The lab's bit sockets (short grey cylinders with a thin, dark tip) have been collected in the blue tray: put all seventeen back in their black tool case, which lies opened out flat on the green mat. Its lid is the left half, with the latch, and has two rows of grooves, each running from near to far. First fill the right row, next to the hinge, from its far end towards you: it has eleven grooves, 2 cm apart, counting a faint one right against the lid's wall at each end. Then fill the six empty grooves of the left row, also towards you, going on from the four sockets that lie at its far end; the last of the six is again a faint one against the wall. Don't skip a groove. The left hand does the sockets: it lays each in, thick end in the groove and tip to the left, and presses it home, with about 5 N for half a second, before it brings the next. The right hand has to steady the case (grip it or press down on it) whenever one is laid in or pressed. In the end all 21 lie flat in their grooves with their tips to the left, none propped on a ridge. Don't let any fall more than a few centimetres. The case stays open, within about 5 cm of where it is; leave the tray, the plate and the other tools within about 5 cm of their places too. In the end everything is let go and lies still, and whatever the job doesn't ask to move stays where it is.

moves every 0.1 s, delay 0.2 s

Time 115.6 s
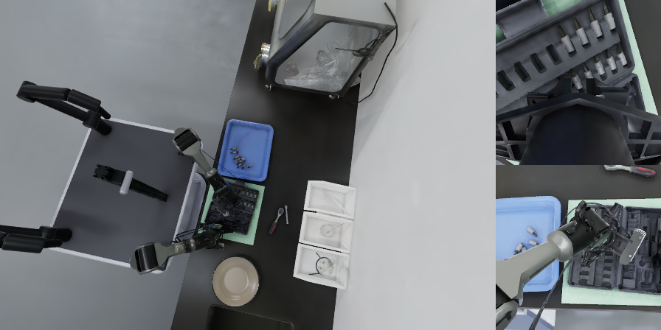C575 R469829262510594533599495484000 L492827289528595486570470435018

R497511499 L500511502
R497511499 L500511501
R497511499 L500510502
R497511499 L500510502
R497511499 L500499502
R497511499 L500487502
R497511499 L500481503500498501500
R497511499 L500476504497495500500
R497511499 L502477508494487501500
R497511499 L504480512492480502500
R497511499 L506488520491469506500
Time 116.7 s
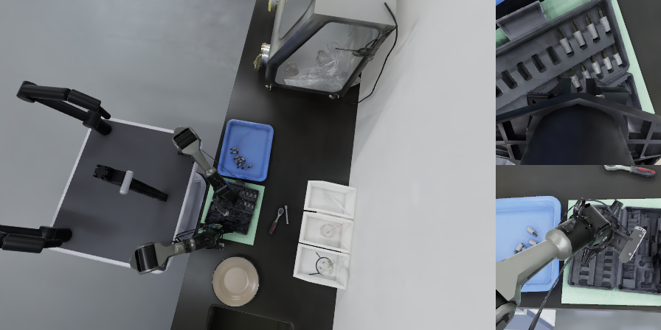C575 R470829262510594533599495484000 L492823290528595487570470436018

R497511499 L508494526490461509500
R497511499 L510497532489451511500
R497511499 L510498535488445512500
R497511499 L511498537487441512500
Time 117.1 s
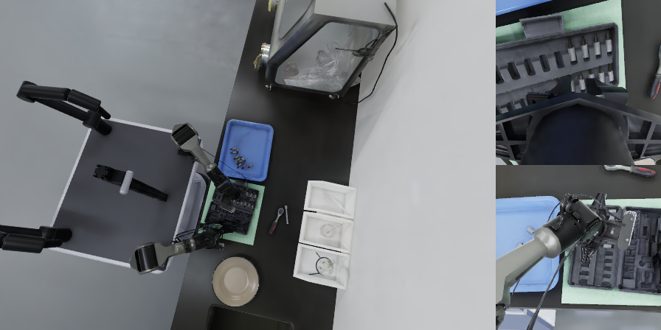C575 R470829262510594533599495484000 L495819296529595488590469471018

R497511499 L511498538486440512500
R497511499 L511498538486439511500
R497511499 L510498537486438511500
R497511499 L510499537487438511500
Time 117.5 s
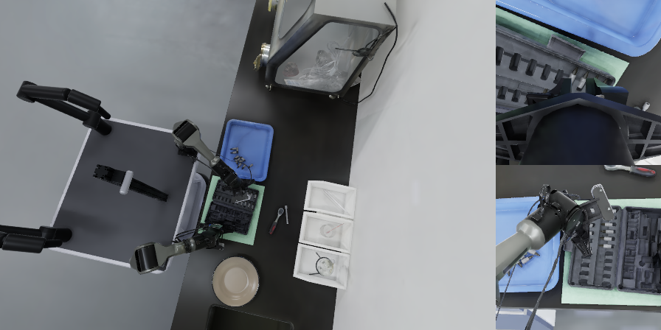C575 R470829262510594533599495484000 L500819307525596492591479536018

R497511499 L509499537487438511500
R497511499 L509499537487437510500
R497511499 L510498537487437509500
R497511499 L510503536489437510500
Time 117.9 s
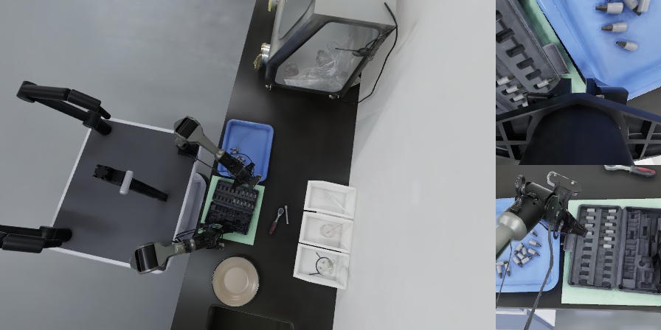C575 R470829262510594533599495484000 L504819318521598495555492583018

R497511499 L509509535490438511500
R497511499 L509514532492443512500
R497511499 L507519530493447513500
R497511499 L504517524495457511500
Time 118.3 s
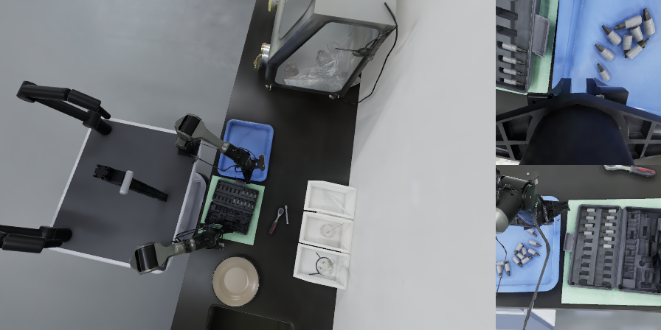C575 R470829262510594533599495484000 L508820329517599497489505599018

R497511499 L502514519496465510500
R497511499 L499510513498477508500
R497511499 L498507508499485506500
R497511499 L495505505499491505500
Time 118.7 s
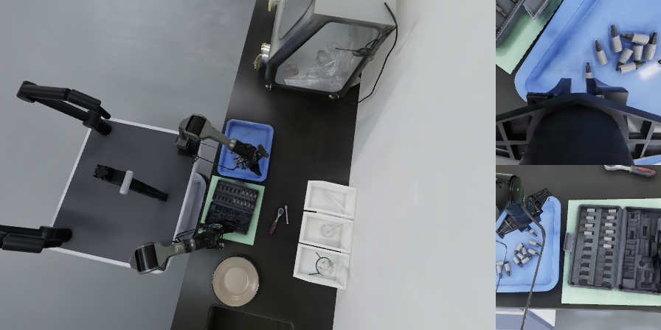C575 R470829262510594533599495484000 L512825336510599498443507582018

R497511499 L495503503499495505500
R497511499 L495502503500497505500
R497511499 L495502503500497504500
R497511499 L494502503500497504500
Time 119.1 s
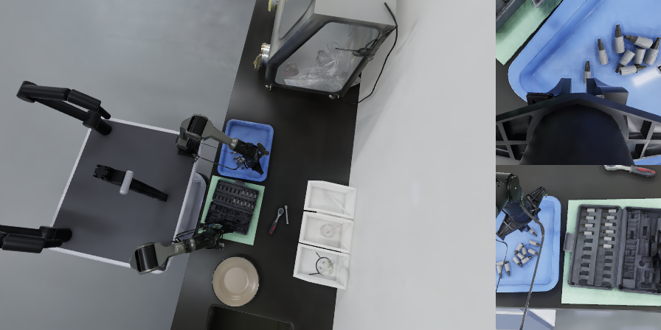C575 R470829262510594533599495484000 L512826337510600499439507579018

R497511499 L494502503500498504500
R497511499 L494502502500498504500
R497511499 L496501501
R497511499
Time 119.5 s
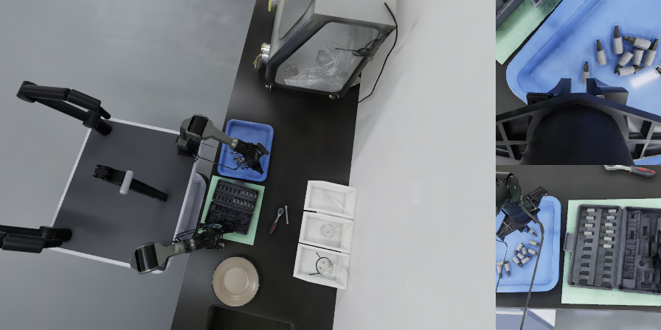C575 R470829262510594533599495484000 L511826338507600499437505578018

R497511499
R497511499
R497511499
R497511499 L499508501501500502500
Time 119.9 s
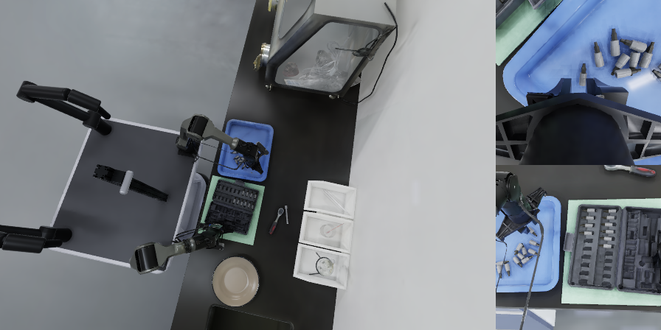C575 R470829262510594533599495484000 L511826338506600499437505577018

R497511499 L497516502501500504500
R497511499 L496519502501500505500
R497511500 L496517502501500505500
R497511499 L497513501501501503500
R497511499 L498509501501501502500
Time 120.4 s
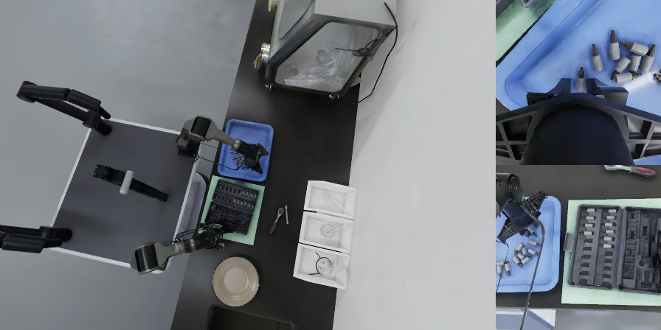C575 R470829262510594533599495484000 L509831338500600500436500577018

R497511499 L498506500
R497511499 L498506500
R497511499 L498506500501501501490
R497511499 L498506500501501501490
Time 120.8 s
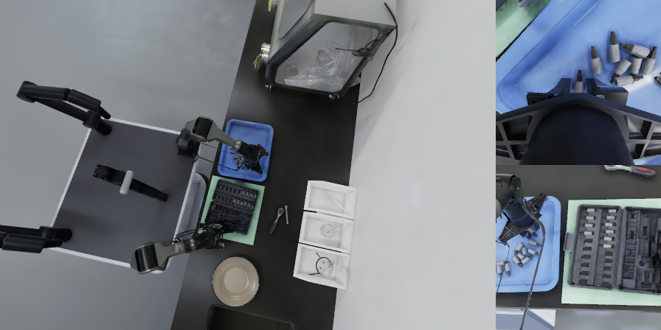C575 R470829262510594533599495484000 L509832338500600500436499577018

R497511499 L498506501
R497511499 L498505501
R497511499 L498505501
R497511499 L498505501
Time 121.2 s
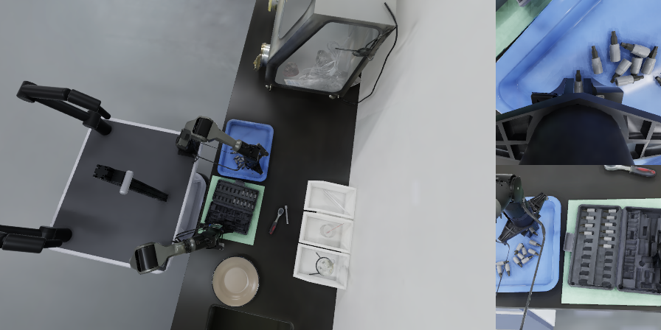C575 R470829262510594533599495484000 L509832338500600500436500577011

R497511499 L498505501
R497511499 L498505501
R497511499 L498505501
R497511499 L498505501
R497511499 L498495501
R497511499 L498485501
R497511499 L497477499500503499500
R497511499 L497470497499506496500
R497511499 L495462490498517492500
R497511499 L492457483498527489500
R497511499 L485467474499540492500
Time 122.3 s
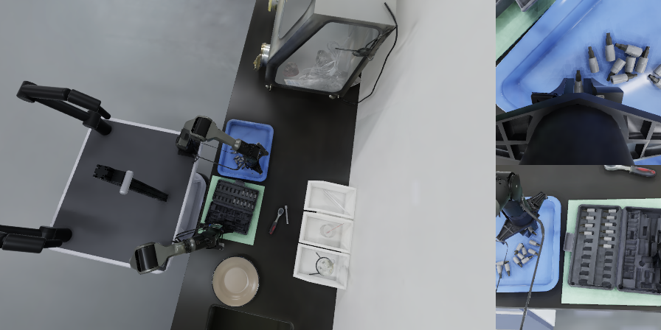C575 R470829262510594533599495484000 L509827338501600500439501580011

R497511499 L480480468501550495500
R497511499 L477489463503558497500
R497511499 L476492461504562497500
R497511499 L476491459503564496500
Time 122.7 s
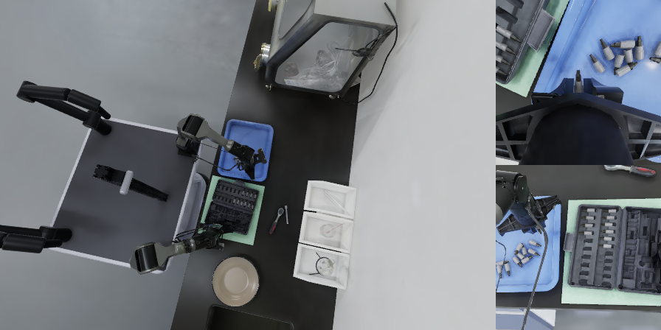C575 R470829262510594533599495484000 L505821330506600498477503597011

R497511499 L476490459503564496500
R497511499 L476490459503565495500
R497511499 L477490459502564495500
R497511499 L479489458501564494500
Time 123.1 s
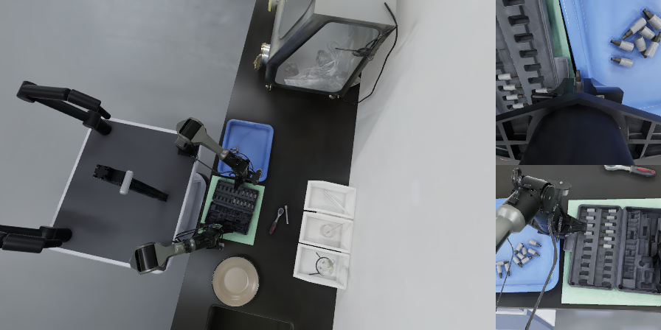C575 R470829262510594533599495484000 L496821316504600498554500584011

R497511499 L480489458501564494500
R497511499 L480499459502562496500
R497511499 L480508461503559498500
R497511499 L483511467503550499500
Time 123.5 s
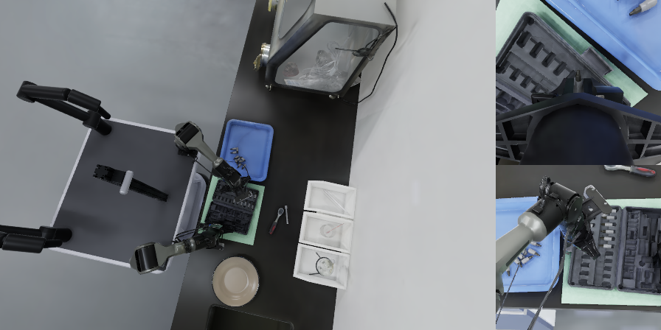C575 R470829262510594533599495484000 L490820304505600496593497537011

R497511499 L486509472502541499500
R497511499 L491503480501527499500
R497511499 L495498485500518499500
R497511499 L498494491499510499500
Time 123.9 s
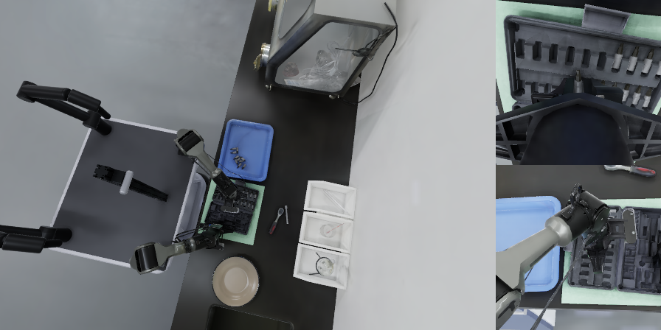C575 R470829262510594533599495484000 L483827294501600499598498480011

R497511499 L499492495498505499500
R497511499 L499491496498503499500
R497511499 L499491496
R497511499 L499491497
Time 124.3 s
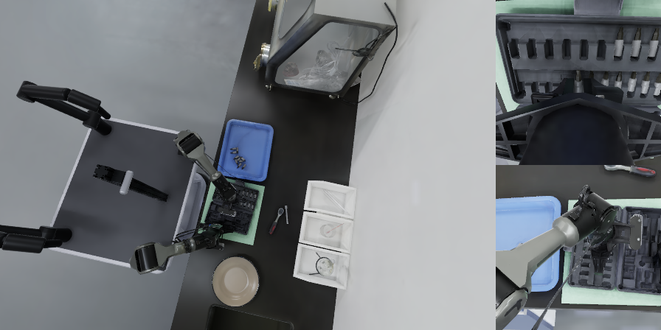C575 R470829262510594533599495484000 L483828293501600499596499474011

R497511499 L499491496
R497511499 L499492497
R497511499 L499492497
R497511499 L499494497
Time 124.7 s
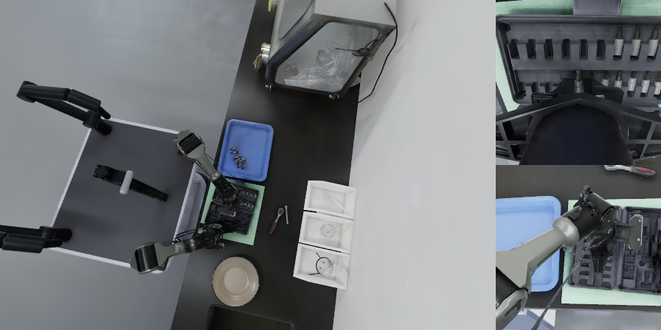C575 R470829262510594533599495484000 L483827293501600499596499472011

R497511499 L500496498
R497511499 L500498499
R497511499
R497511499
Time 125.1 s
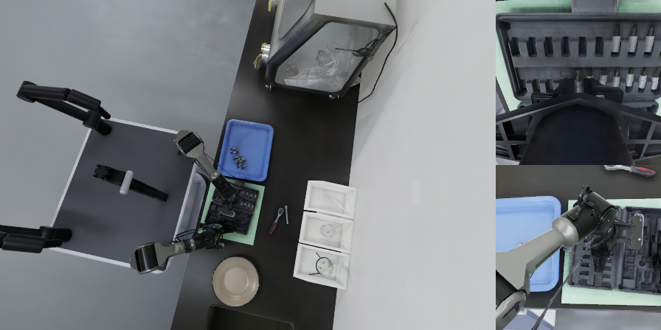C575 R470829262510594533599495484000 L483826292502600498596497472011

R497511499
R497511499
R497511499 L499507501502500501500
R497511499 L498513501503500502500
R497511499 L498514502503499502500
R497511499 L498514502503500502500
R497511499 L499510502503500501507
R497511499 L500507501502500501507
R497511499 L501502501501501499500
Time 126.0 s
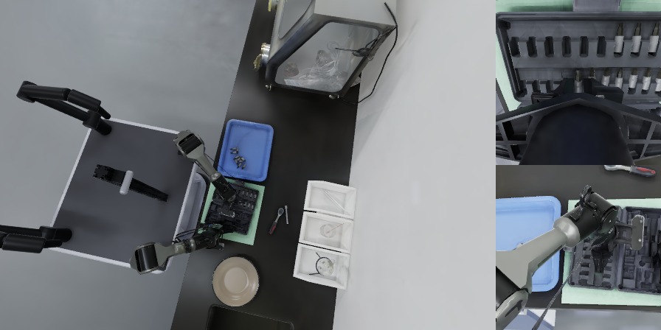C575 R470829262510594533599495484000 L483827292501600499596499472012

R497511499 L502497501500502498500
R497511499 L502498500500505496500
R497511499 L504498500499507494500
R497511499 L507498499498514487500
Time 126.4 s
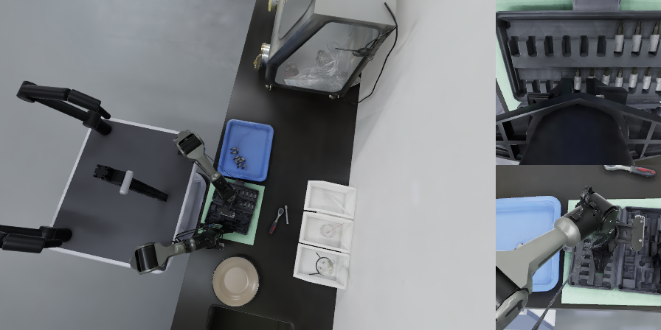C575 R470829262510594533599495484000 L483827292501600499596499471017

R497511499 L511497498496520482500
R497511499 L514497496495525478500
R497511499 L516497494495527478500
R497511499 L514499494496523481500
